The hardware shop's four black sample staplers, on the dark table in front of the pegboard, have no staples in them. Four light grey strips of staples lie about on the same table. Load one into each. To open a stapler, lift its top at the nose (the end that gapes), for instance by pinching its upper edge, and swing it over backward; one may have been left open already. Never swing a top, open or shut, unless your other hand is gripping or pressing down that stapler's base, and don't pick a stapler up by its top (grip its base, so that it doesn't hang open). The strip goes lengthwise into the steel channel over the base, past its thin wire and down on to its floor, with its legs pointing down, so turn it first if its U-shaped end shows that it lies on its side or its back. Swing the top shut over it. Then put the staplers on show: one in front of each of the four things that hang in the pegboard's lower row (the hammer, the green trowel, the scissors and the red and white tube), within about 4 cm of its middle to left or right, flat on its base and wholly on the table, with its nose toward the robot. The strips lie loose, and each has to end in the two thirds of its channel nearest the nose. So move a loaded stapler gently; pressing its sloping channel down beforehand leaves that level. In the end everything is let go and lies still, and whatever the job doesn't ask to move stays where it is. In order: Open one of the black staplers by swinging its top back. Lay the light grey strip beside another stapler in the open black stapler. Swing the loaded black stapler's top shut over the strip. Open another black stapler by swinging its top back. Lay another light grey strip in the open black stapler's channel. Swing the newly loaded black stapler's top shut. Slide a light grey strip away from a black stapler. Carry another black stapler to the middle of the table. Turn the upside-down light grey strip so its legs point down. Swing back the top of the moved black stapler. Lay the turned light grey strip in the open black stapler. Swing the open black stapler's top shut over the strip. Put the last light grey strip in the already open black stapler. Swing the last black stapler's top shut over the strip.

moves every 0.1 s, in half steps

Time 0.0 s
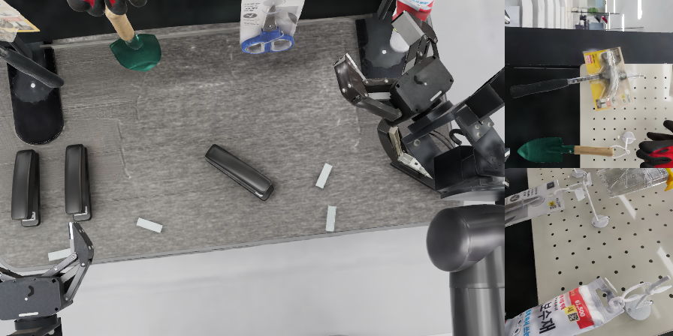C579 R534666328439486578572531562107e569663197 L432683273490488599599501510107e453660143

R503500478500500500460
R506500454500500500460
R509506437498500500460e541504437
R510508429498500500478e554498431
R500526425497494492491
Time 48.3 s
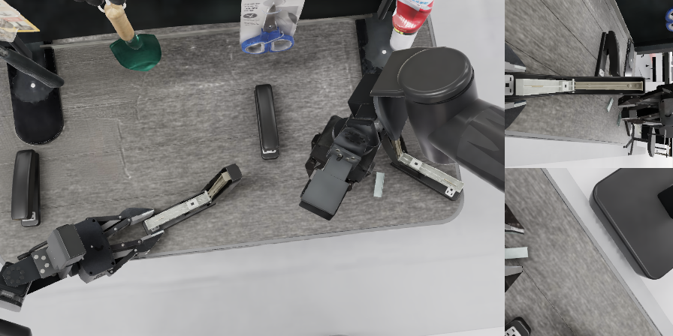C579 R532726290487597478413500549035e580621250 L464731273581542540544500410029e416656185

R496500512498478500500
R497502508498488500500
hold
hold
hold
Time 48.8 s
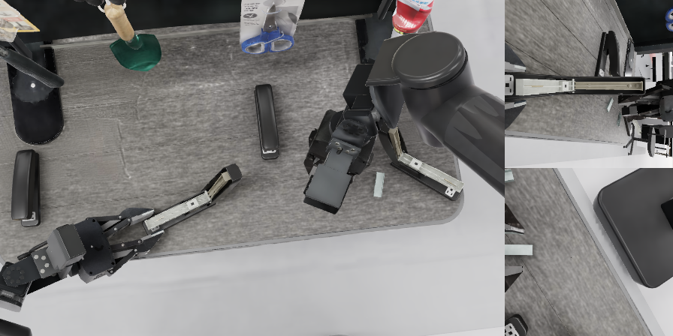C579 R531726291489596476410500543035e573623251 L464731273581542540544500410029e416656185

hold
R499512496500500500491
R497520495500500500491
R499524496500500500494
R499520496
R500512498
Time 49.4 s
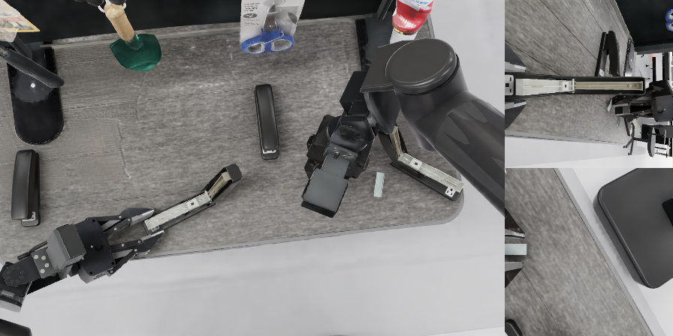C579 R531730290489596476410500543026e569626250 L464731273581542540544500410029e416656185

R500510498
R500512500
R500516500
R498516500
R498512500500500500474
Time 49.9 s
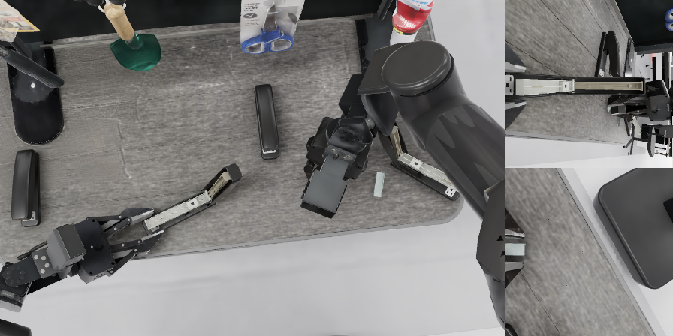C579 R531733290488596476410500543021e563629248 L464731273581542540544500410029e416656185

R498506498500500500474
R500502500500500498485
R502504498500500498489
R502504498500500500489
R502504498500500500489
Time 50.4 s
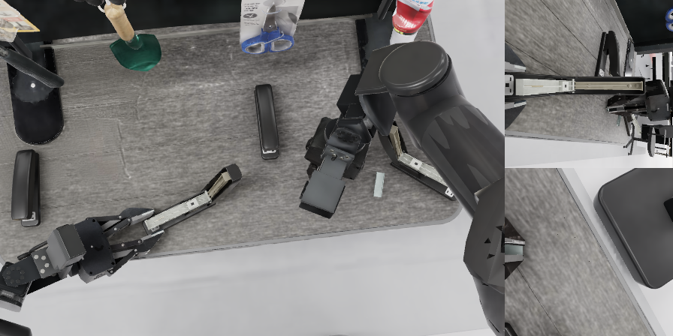C579 R531733291488596476410500543012e561630248 L464731273581542540544500410029e416656185

R502504498
R502504498
R502504498
R502504498
R502504498
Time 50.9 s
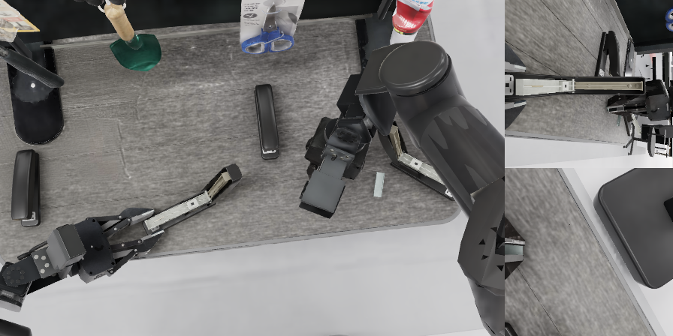C579 R531733291489596476410500543012e560630248 L464731273581542540544500410029e416656185

R502504498
R502504498
R502504498
R502504498
R502504498
